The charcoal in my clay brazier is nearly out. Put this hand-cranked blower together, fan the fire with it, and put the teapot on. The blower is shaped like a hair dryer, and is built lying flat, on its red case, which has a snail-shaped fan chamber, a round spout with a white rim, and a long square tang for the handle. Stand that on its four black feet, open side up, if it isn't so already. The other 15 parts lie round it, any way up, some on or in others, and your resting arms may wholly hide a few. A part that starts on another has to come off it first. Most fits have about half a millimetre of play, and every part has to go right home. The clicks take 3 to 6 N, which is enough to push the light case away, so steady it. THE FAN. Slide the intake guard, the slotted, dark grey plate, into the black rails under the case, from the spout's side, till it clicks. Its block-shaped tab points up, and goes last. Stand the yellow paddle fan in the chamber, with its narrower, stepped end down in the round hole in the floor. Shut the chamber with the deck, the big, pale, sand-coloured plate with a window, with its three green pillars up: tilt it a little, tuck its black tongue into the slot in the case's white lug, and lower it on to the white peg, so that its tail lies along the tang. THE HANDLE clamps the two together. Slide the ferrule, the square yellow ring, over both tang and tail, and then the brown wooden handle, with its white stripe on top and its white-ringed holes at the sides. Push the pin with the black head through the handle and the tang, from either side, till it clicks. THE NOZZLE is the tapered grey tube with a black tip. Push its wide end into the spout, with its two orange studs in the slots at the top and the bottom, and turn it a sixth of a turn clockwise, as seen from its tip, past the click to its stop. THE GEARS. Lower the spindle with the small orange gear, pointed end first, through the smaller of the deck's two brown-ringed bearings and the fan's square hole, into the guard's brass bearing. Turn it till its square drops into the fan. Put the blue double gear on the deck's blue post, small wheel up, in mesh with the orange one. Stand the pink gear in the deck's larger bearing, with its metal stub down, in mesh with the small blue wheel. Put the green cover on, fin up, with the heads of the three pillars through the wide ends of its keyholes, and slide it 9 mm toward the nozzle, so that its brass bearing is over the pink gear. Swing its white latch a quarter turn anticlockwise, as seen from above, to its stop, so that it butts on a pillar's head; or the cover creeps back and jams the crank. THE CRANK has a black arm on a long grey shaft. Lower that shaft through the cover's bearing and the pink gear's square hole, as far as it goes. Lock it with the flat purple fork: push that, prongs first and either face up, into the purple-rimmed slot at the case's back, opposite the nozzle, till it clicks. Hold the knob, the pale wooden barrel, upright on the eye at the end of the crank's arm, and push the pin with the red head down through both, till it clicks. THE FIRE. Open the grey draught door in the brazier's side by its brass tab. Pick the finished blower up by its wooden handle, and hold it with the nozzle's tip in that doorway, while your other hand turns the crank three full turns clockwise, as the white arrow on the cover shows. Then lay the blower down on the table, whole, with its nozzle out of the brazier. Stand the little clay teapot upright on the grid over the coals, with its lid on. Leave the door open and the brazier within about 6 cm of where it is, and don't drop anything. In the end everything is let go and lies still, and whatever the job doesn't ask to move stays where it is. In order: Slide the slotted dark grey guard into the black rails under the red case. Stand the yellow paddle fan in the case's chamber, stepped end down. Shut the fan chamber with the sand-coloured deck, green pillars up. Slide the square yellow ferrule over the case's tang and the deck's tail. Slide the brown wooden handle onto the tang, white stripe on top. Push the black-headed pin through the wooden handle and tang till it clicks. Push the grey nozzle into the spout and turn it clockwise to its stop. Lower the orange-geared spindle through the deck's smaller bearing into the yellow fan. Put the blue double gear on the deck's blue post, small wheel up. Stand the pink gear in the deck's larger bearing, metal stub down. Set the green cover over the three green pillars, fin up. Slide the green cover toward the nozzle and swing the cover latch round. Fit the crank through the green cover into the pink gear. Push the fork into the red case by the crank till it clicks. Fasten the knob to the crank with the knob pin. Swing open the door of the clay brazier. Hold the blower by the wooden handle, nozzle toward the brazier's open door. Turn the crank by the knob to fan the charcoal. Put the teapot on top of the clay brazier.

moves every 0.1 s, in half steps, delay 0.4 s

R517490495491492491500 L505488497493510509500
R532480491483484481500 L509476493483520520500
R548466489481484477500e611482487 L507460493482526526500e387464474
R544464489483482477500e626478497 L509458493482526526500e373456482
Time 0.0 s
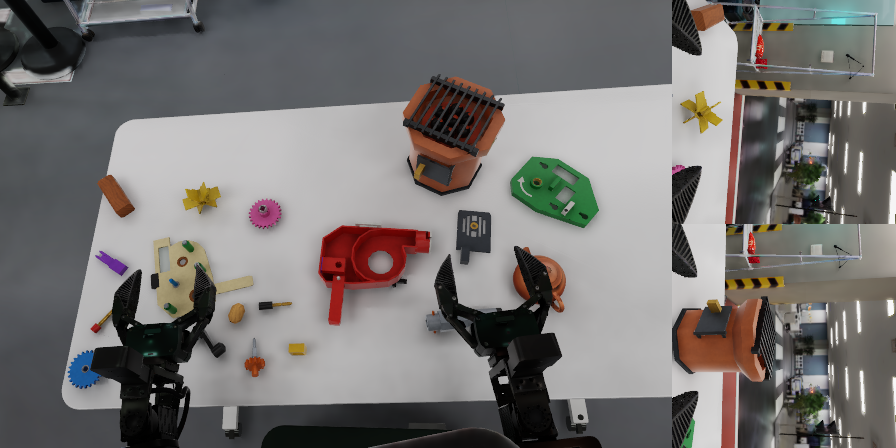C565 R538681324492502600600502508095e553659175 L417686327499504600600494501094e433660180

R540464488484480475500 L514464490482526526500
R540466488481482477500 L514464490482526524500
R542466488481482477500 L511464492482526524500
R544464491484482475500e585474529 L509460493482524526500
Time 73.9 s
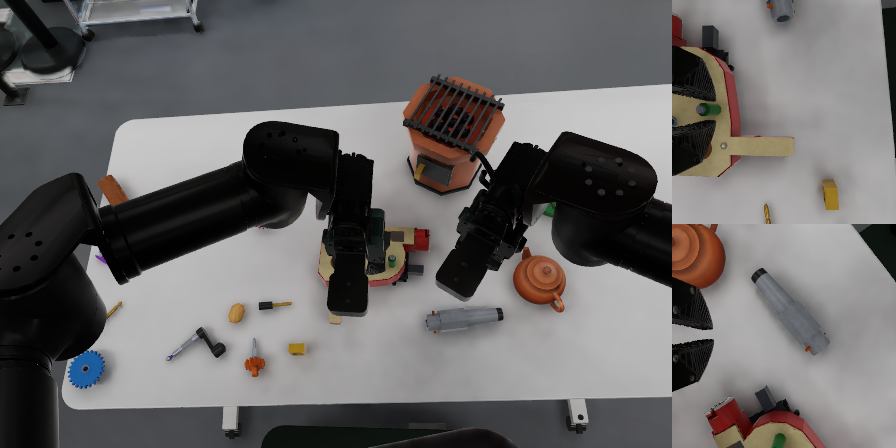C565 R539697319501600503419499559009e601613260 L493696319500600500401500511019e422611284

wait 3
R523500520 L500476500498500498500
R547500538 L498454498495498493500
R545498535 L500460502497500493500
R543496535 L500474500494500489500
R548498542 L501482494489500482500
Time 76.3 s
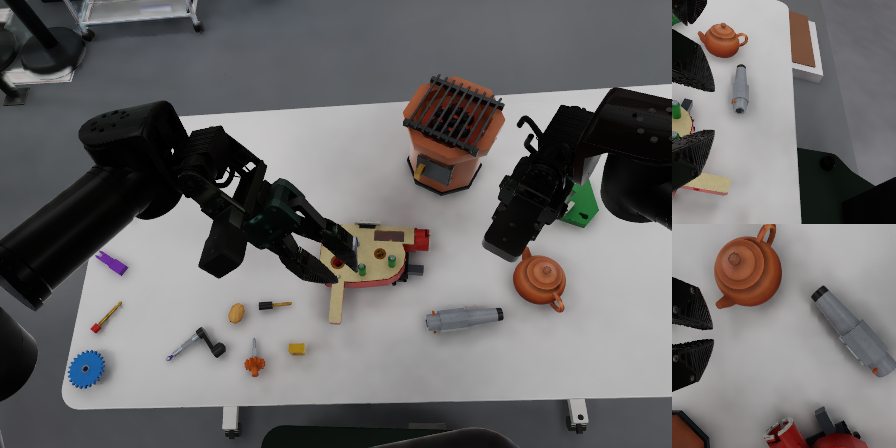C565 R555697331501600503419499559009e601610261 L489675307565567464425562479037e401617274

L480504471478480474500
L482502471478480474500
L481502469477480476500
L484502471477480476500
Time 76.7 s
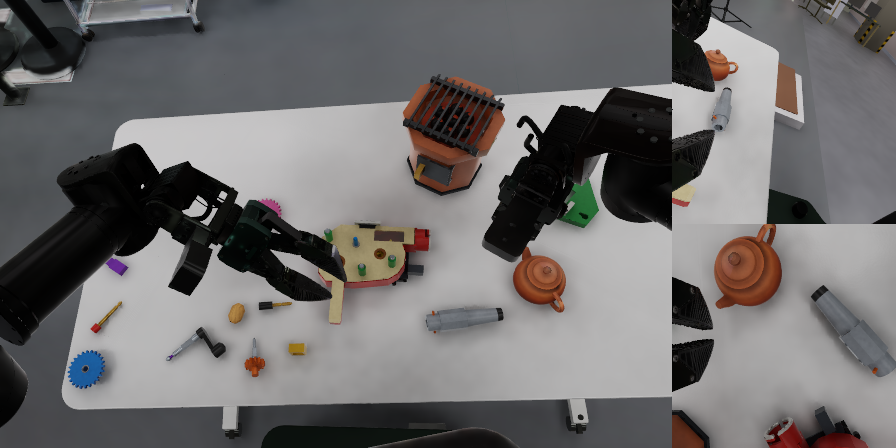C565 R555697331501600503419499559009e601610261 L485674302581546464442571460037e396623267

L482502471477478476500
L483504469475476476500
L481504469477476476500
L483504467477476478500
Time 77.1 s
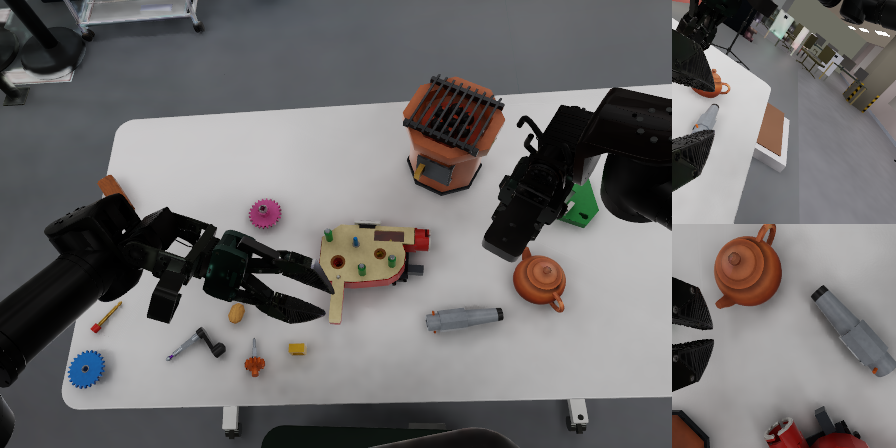C565 R555697331501600503419499559009e601610261 L482674297592525471462572442037e391628259

L485506467477474480500
L483508467477474480500e478522434
L483510467476474482500e482522434
L484512471476472482500
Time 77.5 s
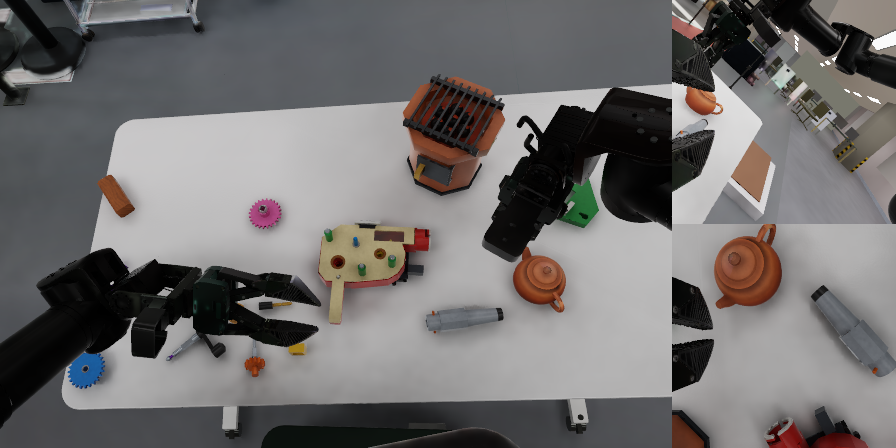C565 R555697331501600503419499559009e601610261 L479673292598507484483567428037e387632250

L482512471478472483500
L485514469478472483500
L485518469478472486500
L484520471478472486500
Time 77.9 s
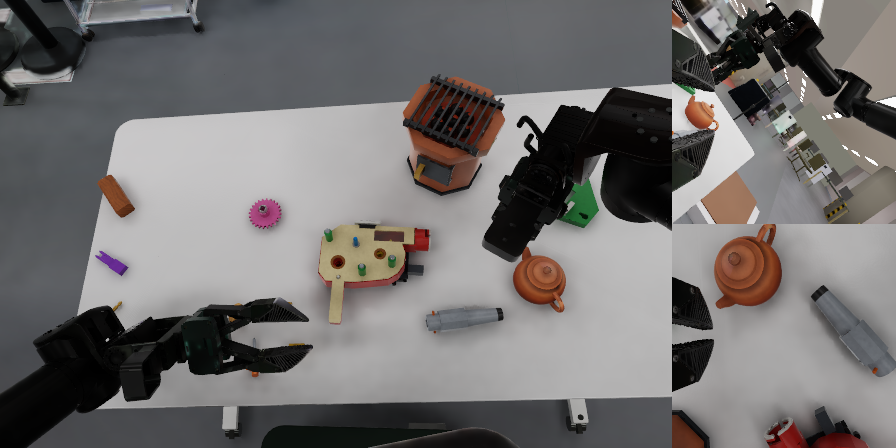C565 R555697331501600503419499559009e601610261 L476674287599491506510554416037e382636237

L486522474478470486500
L488526474477468488500
L490526476477468490500
L487526478477470490500
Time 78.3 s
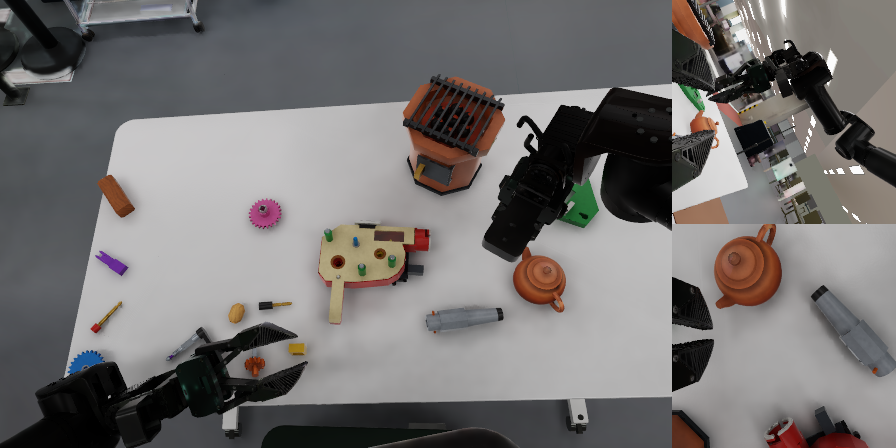C565 R555697331501600503419499559009e601610261 L472677282594483528533539414037e380637226

L489528478479470491500
L493532481479468493500
L497532483479468493500
L496530485479468493500
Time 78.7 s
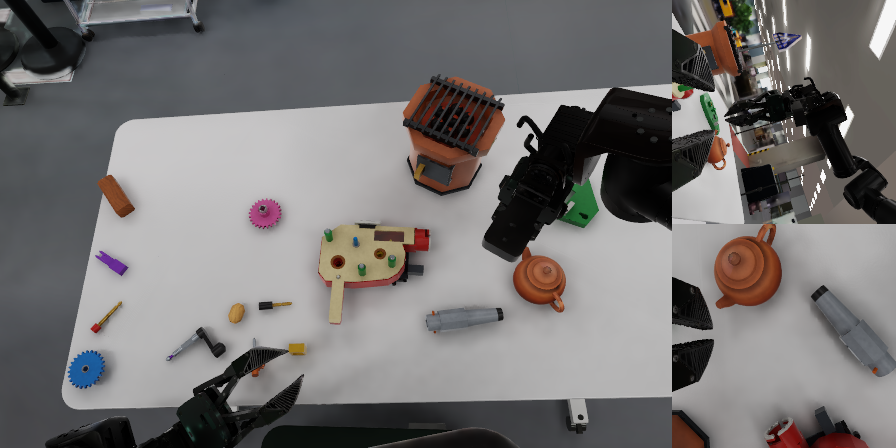C565 R555697331501600503419499559009e601610261 L469682279583482552555523420037e379638217

L496532487479466495500
L498532490478466497500
L500528490482470497500
L499524492484476498500
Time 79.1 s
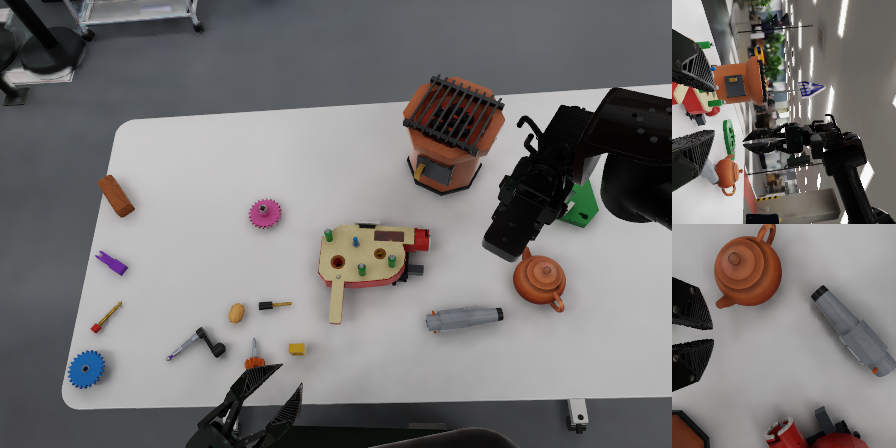C565 R555697331501600503419499559009e601610261 L467689277568488572573509433037e381639208

L499520494488480500500
L498510498492488501500
L500508498494490499500
L498512500494486501500
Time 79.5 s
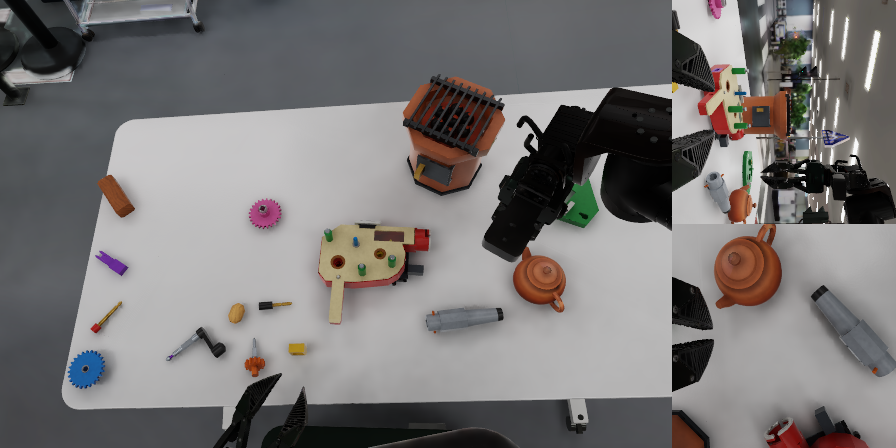C565 R555697331501600503419499559009e601610261 L467695276551497586586500449037e383641202

L498514498492484501500
L499512496492486499500
L498512498492488499500
L500508498496492501500
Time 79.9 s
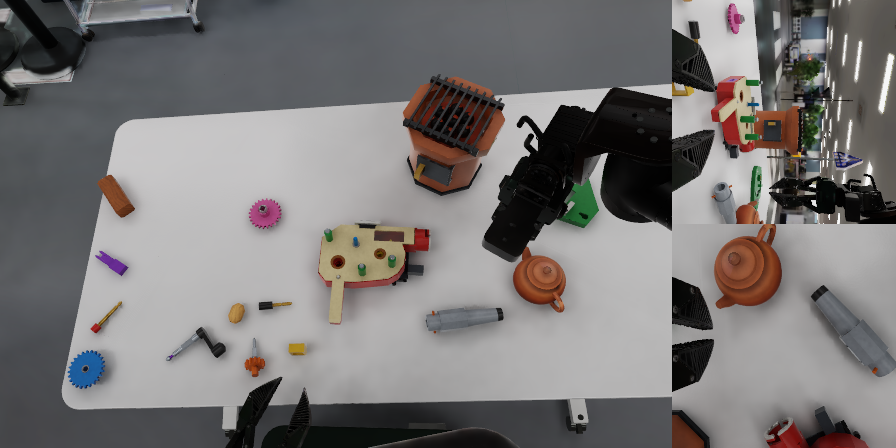C565 R555697331501600503419499559009e601610261 L466698276542503591591499458037e384642199

hold
hold
hold
hold
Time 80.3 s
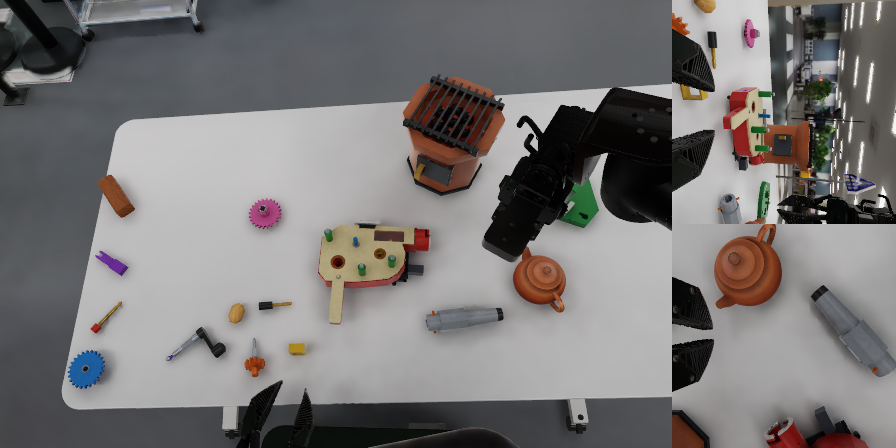C565 R555697331501600503419499559009e601610261 L466700275535507593594497465037e386643197

R500500502 L496512499492486501500
L494528499484472502500
L498532498479468503500
L498530502481470505500
L499518504487480504500
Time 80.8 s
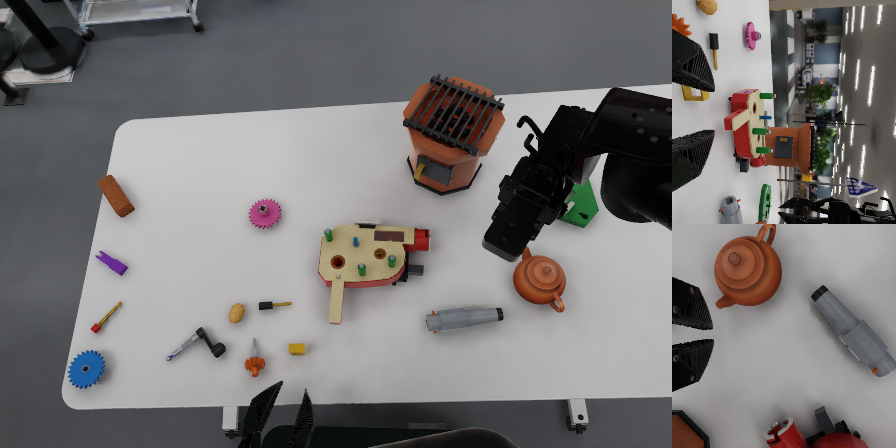C565 R555697331501600503419499559009e601610261 L465701276531509595595498469037e387644195

L501512508494488501500
L498512512496492501500
L498512514496494501500
L496510514498494502500
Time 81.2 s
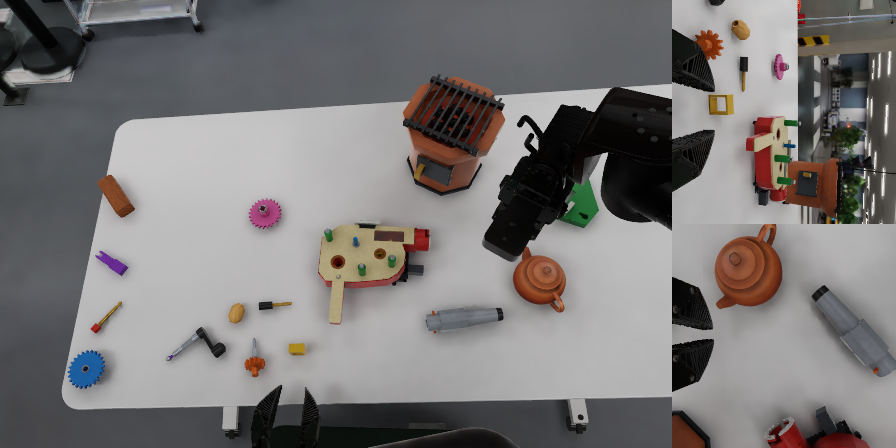C565 R555697331501600503419499559009e601611261 L465707276512522597599498489037e391647192

L498508514498494502500
L498510514496494501500
L498508512498494502500
L501502508
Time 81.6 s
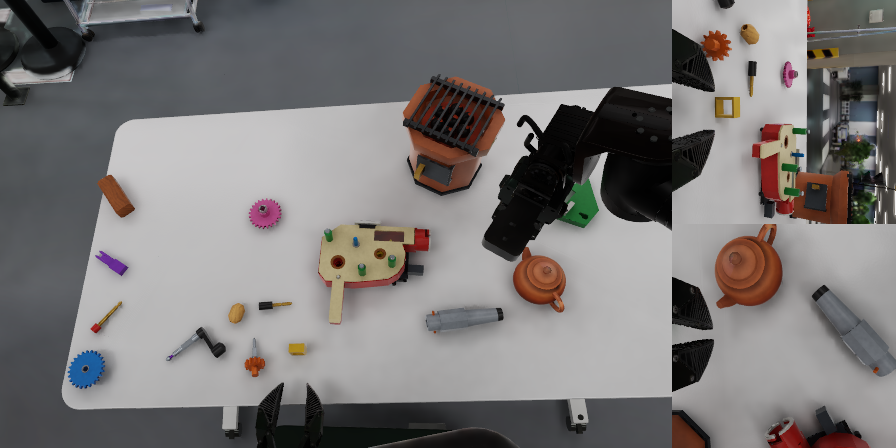C565 R555697331501600503419499559009e601610261 L465709278507524597600499493037e394648191

hold
hold
hold
hold
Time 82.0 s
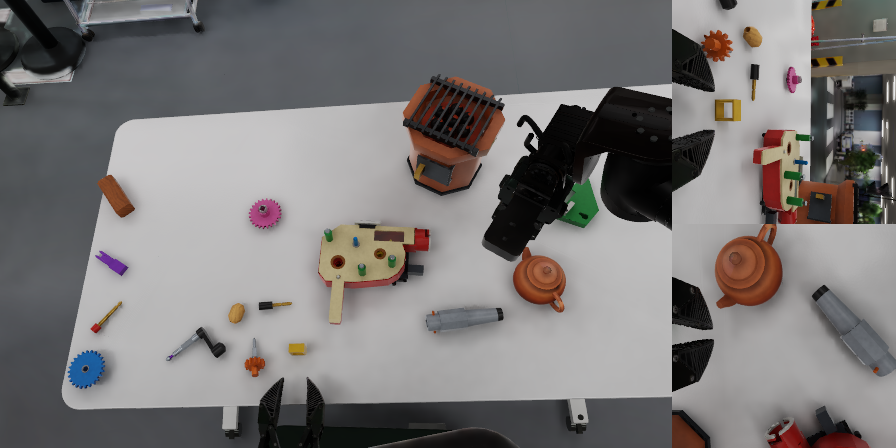C565 R555697331501600503419499559009e601610261 L465710279503526597600499497037e395650191

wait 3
L499506522
L500510538
L500508542
L501506533
L500508526
L501506522
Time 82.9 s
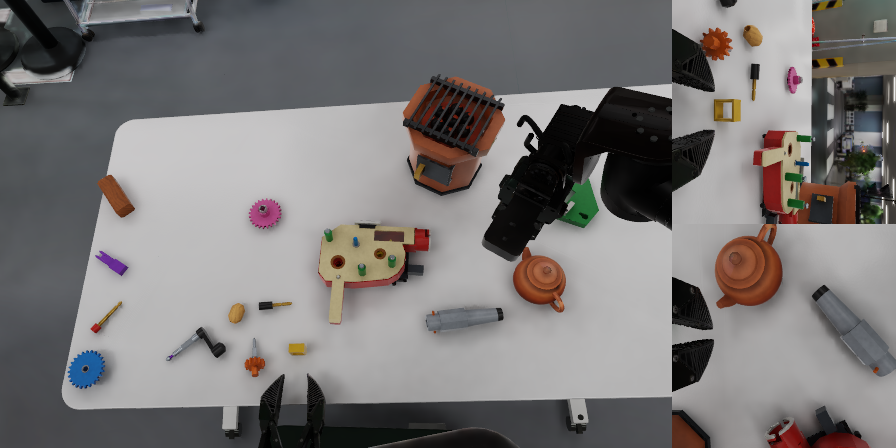C565 R555697331501600503419499559009e601610261 L464712283503526597600500497037e396651192

L501506518
L502504516
L500504510
L500504510
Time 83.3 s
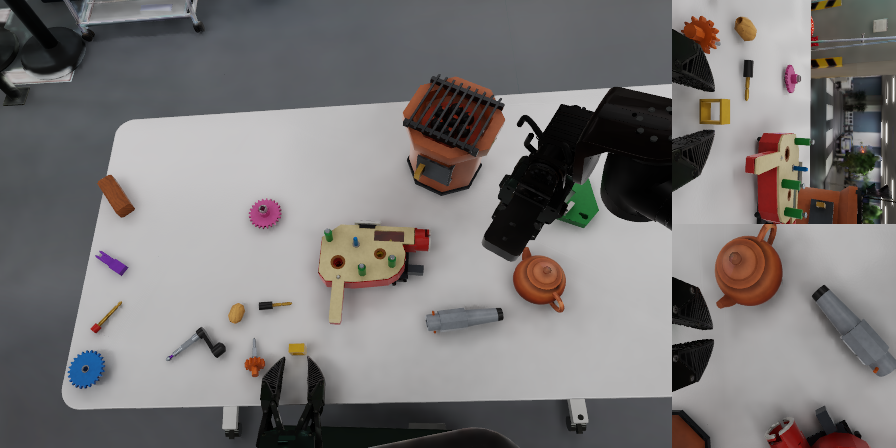C565 R555697331501600503419499559009e601610261 L464713289503526597600500497037e397653195

L502504512
L502504514
L501502508
hold
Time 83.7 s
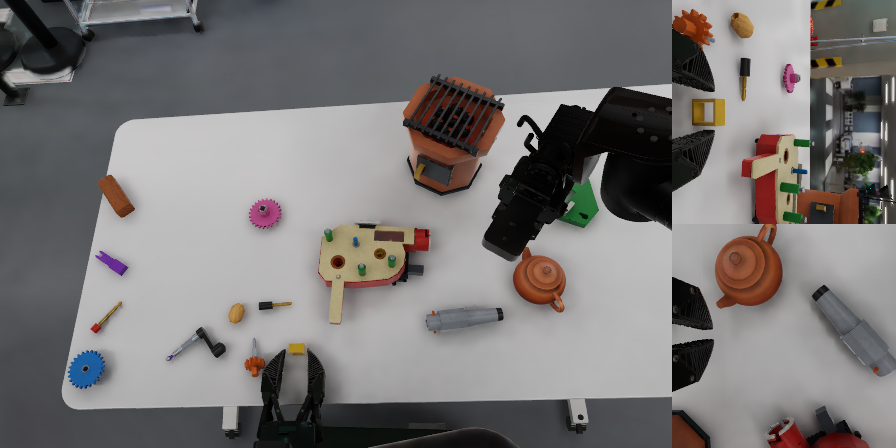C565 R555697331501600503419499559009e601610261 L464714291503526597600500497037e398653196

L502502500500500500462
L502502500500500500462
L500502500500500500471
L500500500500500500475
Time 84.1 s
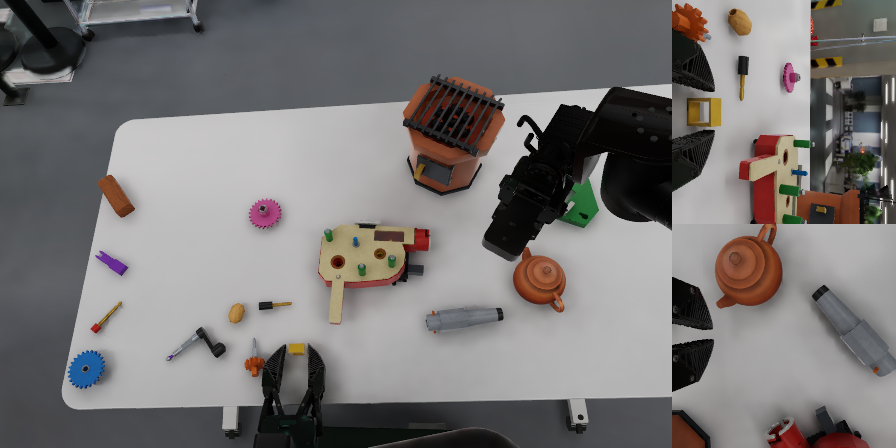C565 R555697331501600503419499559009e601610261 L464714293503525597600500497037e399654197

L500500500500500500475
L500500500500500500475
hold
hold
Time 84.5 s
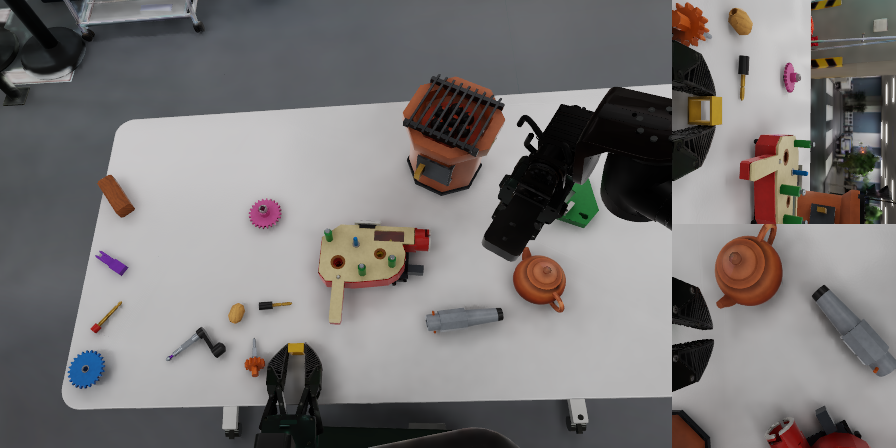C565 R555697331501600503419499559009e600611262 L464714293503525597600500497025e398654197

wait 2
R490492498491508509538 L505470505504504503490
R481484495481516517538 L510442512507506505490
R490486502486512512530 L509450509508504503490
R493488503488512510514 L519454519512510504490
R486488498484514514505 L526450530517516509490
R488488500486514514500 L527446533517516509490
R488490498486514514500 L529450533517516509490
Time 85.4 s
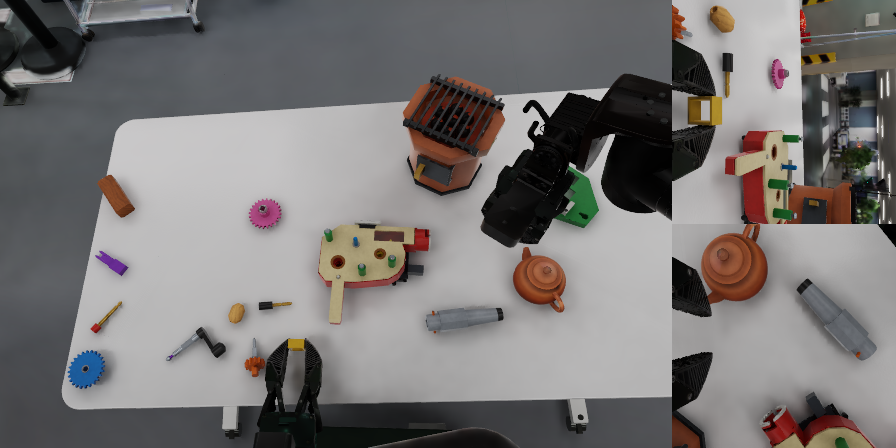C565 R552696330493600495423498564039e599611263 L466708294505523597600502495025e396653198

R487488494481514515500 L535446536521518511490
R486490496484512514500 L529452533519516509490
R488490498486512514500 L530452531517516509490
R486490496481514515500 L533446533519518511490
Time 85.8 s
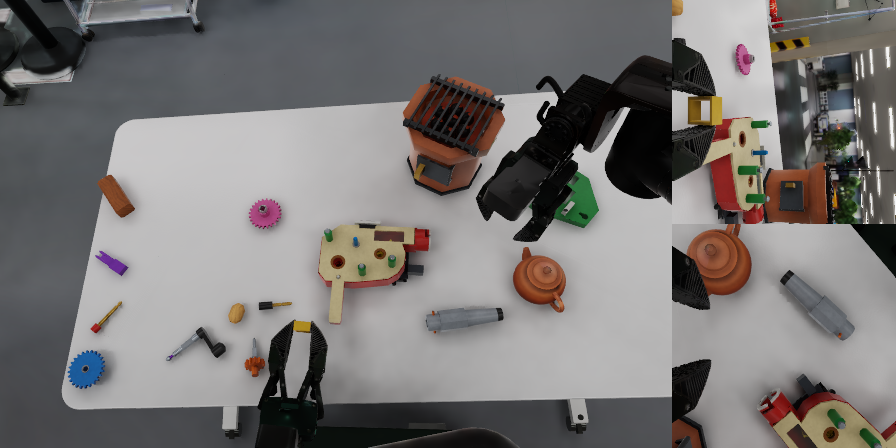C565 R549692330481597485430497572047e596611265 L471698301514512598598510484025e394652203

R488490498484514512500 L529448533517516509490
R486490498484514512500 L527450533519516509490
R484488496481514515500 L531446535521518511490
R488492498484514514500 L527452535517516509490
